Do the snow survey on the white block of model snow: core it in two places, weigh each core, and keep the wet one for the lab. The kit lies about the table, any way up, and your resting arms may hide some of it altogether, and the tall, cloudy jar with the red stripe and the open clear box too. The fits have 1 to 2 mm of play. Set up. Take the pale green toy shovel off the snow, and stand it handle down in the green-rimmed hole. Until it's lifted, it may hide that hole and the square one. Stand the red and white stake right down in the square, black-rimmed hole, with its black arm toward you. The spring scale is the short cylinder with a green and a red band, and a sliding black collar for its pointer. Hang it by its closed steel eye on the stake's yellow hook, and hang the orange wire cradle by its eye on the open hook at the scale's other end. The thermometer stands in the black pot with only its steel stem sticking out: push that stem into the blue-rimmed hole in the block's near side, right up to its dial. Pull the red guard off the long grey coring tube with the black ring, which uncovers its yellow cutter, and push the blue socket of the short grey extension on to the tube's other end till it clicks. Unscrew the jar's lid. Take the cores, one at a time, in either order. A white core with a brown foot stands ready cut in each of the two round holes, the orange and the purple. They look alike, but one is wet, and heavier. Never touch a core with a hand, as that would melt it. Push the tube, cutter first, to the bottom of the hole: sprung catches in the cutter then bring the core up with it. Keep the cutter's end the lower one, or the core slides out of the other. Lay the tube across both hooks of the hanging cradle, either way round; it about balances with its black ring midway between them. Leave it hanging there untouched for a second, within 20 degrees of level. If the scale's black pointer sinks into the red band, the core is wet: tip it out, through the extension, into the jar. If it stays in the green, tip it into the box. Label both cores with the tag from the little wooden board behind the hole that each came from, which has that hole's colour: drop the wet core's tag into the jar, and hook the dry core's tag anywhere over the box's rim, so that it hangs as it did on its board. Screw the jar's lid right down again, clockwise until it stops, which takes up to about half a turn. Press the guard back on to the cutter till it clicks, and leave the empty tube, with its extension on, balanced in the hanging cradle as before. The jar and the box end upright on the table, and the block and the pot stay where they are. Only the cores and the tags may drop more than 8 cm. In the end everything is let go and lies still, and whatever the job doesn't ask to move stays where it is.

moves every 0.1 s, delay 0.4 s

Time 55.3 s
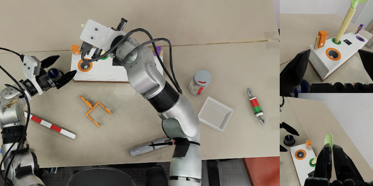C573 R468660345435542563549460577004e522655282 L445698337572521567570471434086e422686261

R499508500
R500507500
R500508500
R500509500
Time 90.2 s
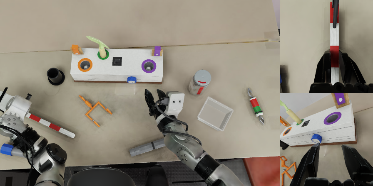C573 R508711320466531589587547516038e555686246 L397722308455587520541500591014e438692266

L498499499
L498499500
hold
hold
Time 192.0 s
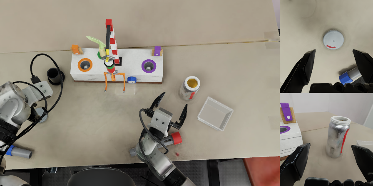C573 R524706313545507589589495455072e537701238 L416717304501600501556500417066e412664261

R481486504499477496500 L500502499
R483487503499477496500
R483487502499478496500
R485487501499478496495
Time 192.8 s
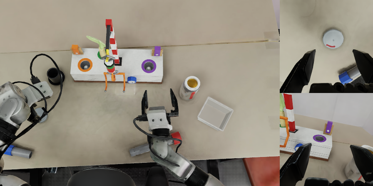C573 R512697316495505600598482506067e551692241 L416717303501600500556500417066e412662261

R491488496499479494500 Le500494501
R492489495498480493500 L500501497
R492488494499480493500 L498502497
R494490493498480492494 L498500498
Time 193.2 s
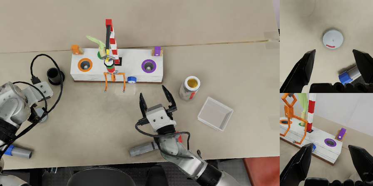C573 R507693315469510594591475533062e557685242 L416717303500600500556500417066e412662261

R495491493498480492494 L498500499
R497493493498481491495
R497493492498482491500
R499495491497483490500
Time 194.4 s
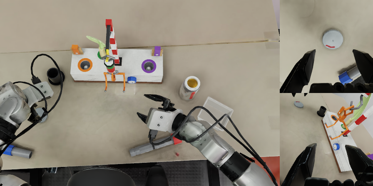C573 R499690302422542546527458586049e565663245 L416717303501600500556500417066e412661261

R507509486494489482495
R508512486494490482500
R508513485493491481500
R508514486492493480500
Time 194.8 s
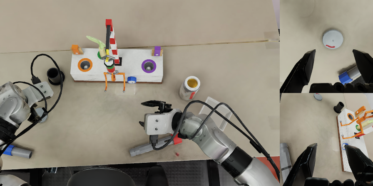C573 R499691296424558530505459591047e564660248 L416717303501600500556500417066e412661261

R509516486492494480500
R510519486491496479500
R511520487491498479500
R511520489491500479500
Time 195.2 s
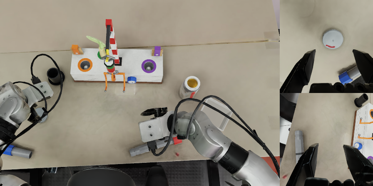C573 R500695290436575514482467593043e563658252 L416717303501600500556500417066e412661261

R512522490491502478500
R512522493491503480500 Le500495501
R511520495491505482500 Le500495501
R510517497492506485500
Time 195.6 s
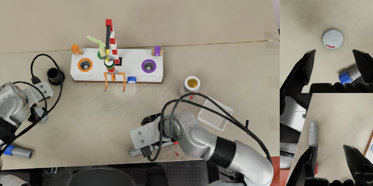C573 R502701284456590501468483593043e560658259 L416717303501600500556500417066e412661261

R507510501496505491500 L501503499
R506508503497505493500
R504506504498504494500
R503507504498504494500
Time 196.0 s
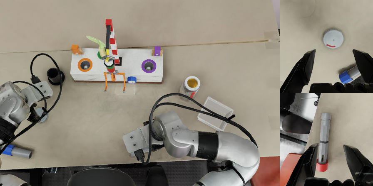C573 R505710280479597491466502594043e554659267 L416717303500600500556500417066e412659262

R504507504497505494500
R503507504497505494500
R503506504498504494500
R502504504499504496500
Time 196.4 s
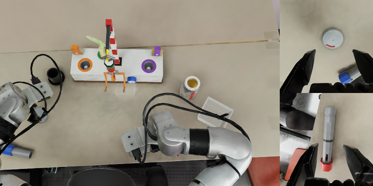C573 R506713279488598487468508594043e550660270 L416717303500600500556500417066e412659262

R502501504500503498500
R500498505
R499498505
R499497505
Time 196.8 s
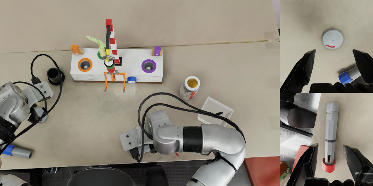C573 R507716279494599484471514595043e548661272 L416717303500600500556499417066e412660262

R499498505
R499498505
R499497505
R499497505
R499498505
R499498505
R499498505
R499498505
R499497505
R499497505
R499498503
R499498502
R499499502
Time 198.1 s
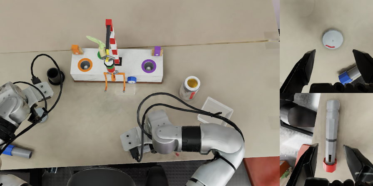C573 R508716279495599484472514595043e547661272 L416717303501600500556499417066e412660262

R499499502
R500508501
R500518499499501501500
R501523498
R501523499
R500518499
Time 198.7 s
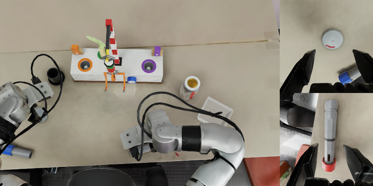C573 R508716279494599484473514595043e547662272 L416717303501600500556499417066e412660262

R499516499
R499509500
R500504501
R500501501500500500460
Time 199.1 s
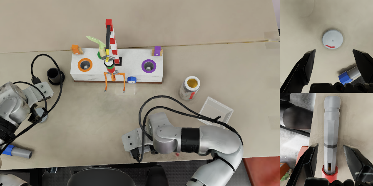C573 R508724278494598483473515595043e548665271 L416717303501600500556499417066e412660262

R500500501500500500460
R500500501500500500471
R499500501500500501476
R499500501500500501476
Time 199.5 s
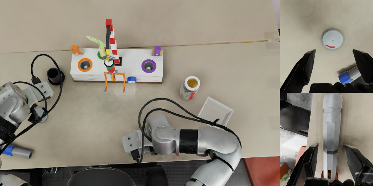C573 R508726278494598483473514595037e547667271 L416717303501600500556499417066e412660262

R499500501500500500476
R500489500
R500477500
R499468499
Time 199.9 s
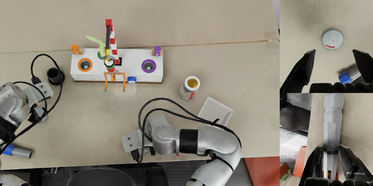C573 R508726278494598483473515595025e547667271 L416717303501600500556499417066e412660262

R498467498
R499479498
R499490498
R499497498
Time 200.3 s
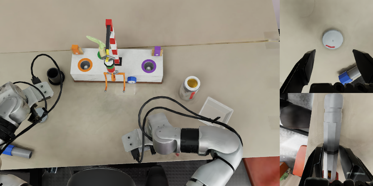C573 R508720279495599485472513595025e548664272 L416717303501600500556499417066e412660262

R500498499
hold
hold
hold
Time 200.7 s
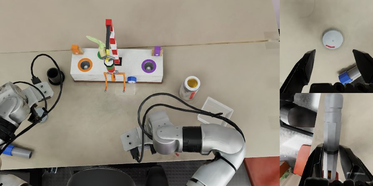C573 R508716278494599484473514595025e548661272 L416717303501600500556499417066e412660262

hold
hold
hold
hold
hold
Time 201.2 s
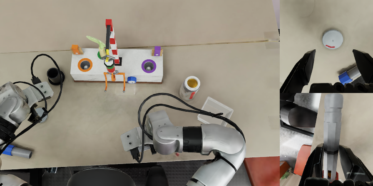C573 R508715278494599484473514595025e548661272 L416717303501600500556499417066e412660262

R495495498498499508490 L512498497503502493500
R491490494496498516490 L524497495506503487500
R487486493496497522490 L534495494509504481500
R484484493497496524490 L539494496510505480500
R482483496498497525490 L540492496511505479496
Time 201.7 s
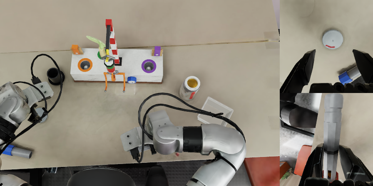C573 R508715278493598483473514595025e549661271 L416717303501600500556500417066e412660261

R483483497498499525490 L541491496511505479500
R484483500498501524490 L540490496511504479500
R484483501498502524490 L541490496511505479500
R484483504499504524490 L540490496511505479500
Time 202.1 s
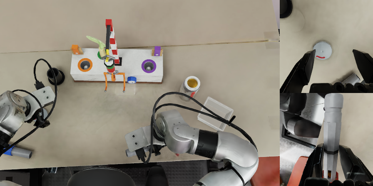C573 R505711276471593478468513594025e555661265 L426717301520598509553496415066e409659255

R485483504500505524490 L540490496511505479500
R486482506500507524490 L539490496510504478495
R486482507501507524490 L539490495510504478495
R487482510501509523490 L538490494510504479500
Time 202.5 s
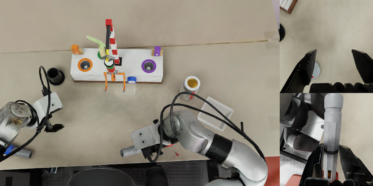C573 R500706275447581475467507594025e560663258 L438715298543588518548494413063e407659250

R487482511501510523490 L538489494511504479500
R488482512501511522490 L539489494511504479500
R487482513501512522490 L539490493510505478500
R488483514502513521490 L537491492510505479500e503528495
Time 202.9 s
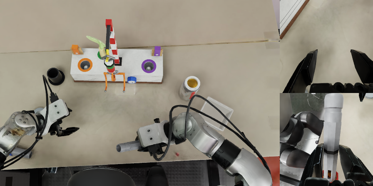C573 R496702277425563480474500597025e562665253 L451714297564573525543493410059e406660246

R488483515502514521490 L536492491510505480500e505532495
R489483516502515520490 L534491494511503481500
R490483516502515518490 L532490495511503482500
R493488511501510513490 L521495494506503488500
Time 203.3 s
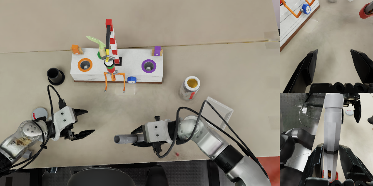C573 R492697281410543492489495599025e563669249 L464711295581551529537494407059e406666245

R494489510501509511490 L517497493505503490500
R494490509501509510490 L517498493504503490500
R495491509501509510490 L519497492504503489500
R495492507501507508490 L515499492503503492500
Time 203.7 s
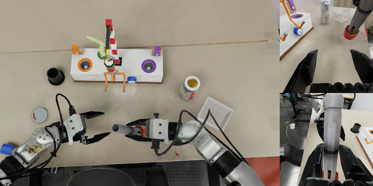C573 R489693287403522510509492599025e562674246 L477708293592526530532498405059e409678244

R495492506501506508490 L509500492501502495500
R496494506501506507490 L505500493500502497500
R496494506501506507490 L503500494
R497495506501507506490 L503500494
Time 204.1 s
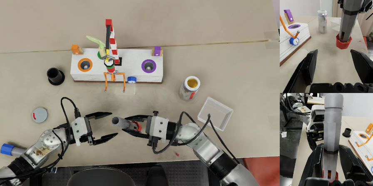C573 R487690290403512520519492598025e561677245 L482707293594515530530500405059e411683244

R497495506501507506490 L503500494
R497495504500505505490 L503500495
R497495501501502504490 L503500495
R498497498 L503500494
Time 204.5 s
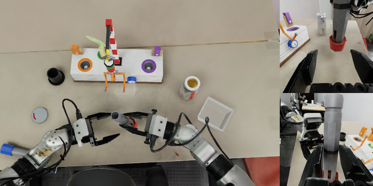C573 R486689293404505528527492596025e560680244 L483707292595513530530501405059e412684244

R498498497 L503499494
R499499498 L503499494
R498499498 L503499494
R498499498 L503499494
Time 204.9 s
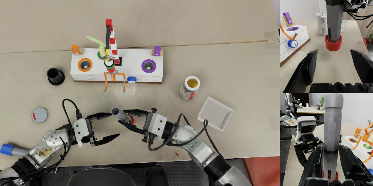C573 R486688294405502532532493595025e559681244 L483707292595513530530501405059e412685244

R498498497 L503499494
R499499497 L502500495
R499499497 L501500497
R498499497
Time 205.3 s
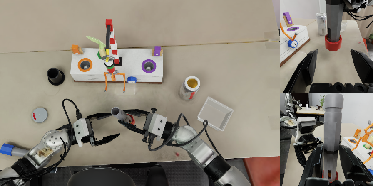C573 R486688294405501532532493594025e559681244 L483707292595513530530501405059e412685244

R498498497
R498499497
R498499497
R498499497 L508501503
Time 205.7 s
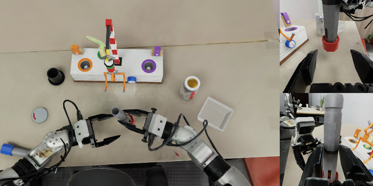C573 R486688295405501532532493594025e559681244 L483707291595512529529500404059e412685244

R498498497 L515502507500501498500
R498498497 L513502507
R499499497 L510505507
R499499498 L510504507499500500500
R499500498 L510503507
R499499498 L508504505
R499499498 L507503504
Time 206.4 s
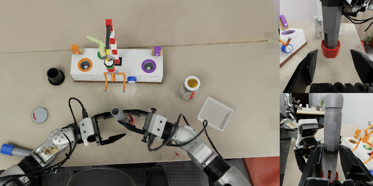C573 R485687294405501532532493594025e559681244 L487707292596510527527499404059e415688246

R499499498 L508502504
R499499498 L508502504
R499499498 L508502504
R499500498 L508502504
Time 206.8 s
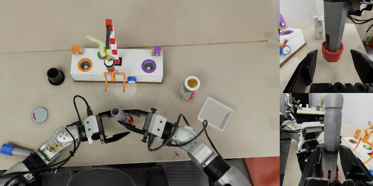C573 R485687294405501532532493594025e559681244 L491708294596509527527499404059e417689248

L505501503
L503501502
L501501502500500500460
L501500502500500500460
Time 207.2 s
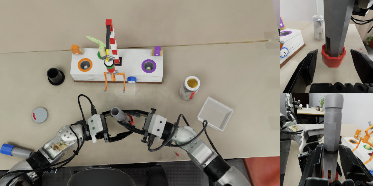C573 R485687294405501532532493594025e559681244 L493708295596510527527499404059e418690249

L501500502500500500460
L501499501500500500465
L501499501501500500465
L501499501501500500465
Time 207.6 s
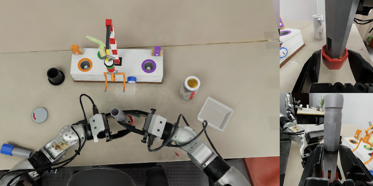C573 R485687294405501532532493594025e559681244 L494709295596510527527498404036e419691249

hold
L501499501
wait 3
R500497500 L501502500499500500490
R499495500501500501490 L500504500499500501490
R499493500502499502490 L499506499498500502490
R498490500502499503490 L499508499498500503490
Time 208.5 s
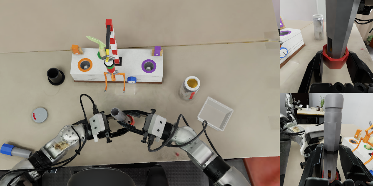C573 R485687294405500532532493594025e559682244 L494709295596510527527499404036e419691250

R498488500503499504490 L498510498497500504490
R498486499503499504490 L498512498497500504490
R498484499504499505490 L498513498497500504490
R499488501503499504490 L498509498497500503490
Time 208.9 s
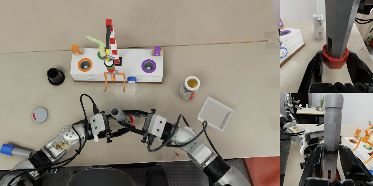C573 R485688294405501533532493594025e559681244 L494709295596510527527499404036e419691250

R500493502 L499509498498500502490
R500495502 L500510498
R501498502 L501510499
R501498502 L500508499
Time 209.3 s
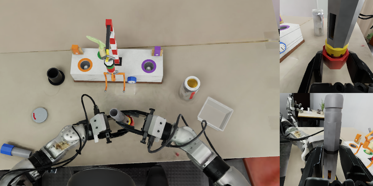C573 R484684293405496531531491595025e559682244 L494712295595514527527497404036e419691250

R501498502 L500505499
R501498502 L499503499
R501498502 L500502498
R501498502 L500502498
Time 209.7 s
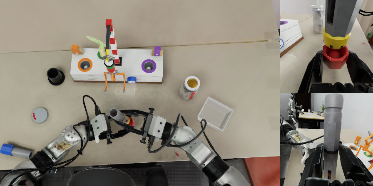C573 R484683293405495530530490595025e558682244 L494715295595516527528497404036e420691250

R501499502 L500501498
L500501498
hold
hold
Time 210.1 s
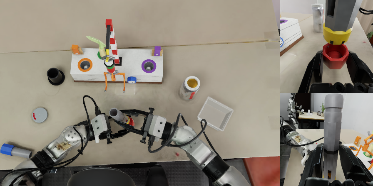C573 R484683293405494530531491595025e558682244 L494715295595516527528497404036e420692250

hold
hold
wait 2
R514496503497500504490 L497498498504505504490
R528492506495499508490 L493497497509510507490
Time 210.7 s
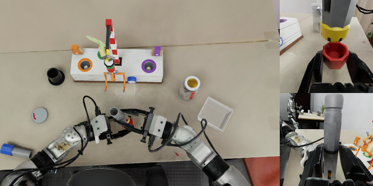C573 R484683294405494531531491595025e559682244 L494716295595516527528497404036e420692250

R528492507495500509490 L493497498509509507490
R530490508496500510490 L493496497509509506490
R534489508495499511490 L491497498510510508490
R529491507496500509490 L493496499509509506490
R516494505498500505490 L493496498510510507490
R505498501 L490497498512512508490
